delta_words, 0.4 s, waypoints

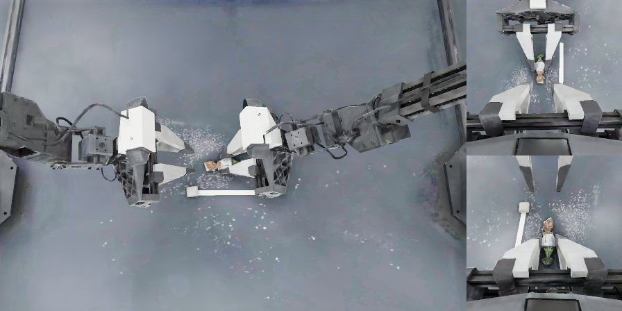R -8 772 224, -79 61 -8, -11 0 99, 20. L -90 724 212, 80 60 7, 9 -1 -100, 29. Camera 788, -1 96 29, 100 1 0

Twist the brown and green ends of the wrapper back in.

R right 1 up 56 tipaway 9 cw 1 tipleft 1 close 6 L right 1 up 26 away 5 tipnear 10 cw 1 tipright 1 close 5
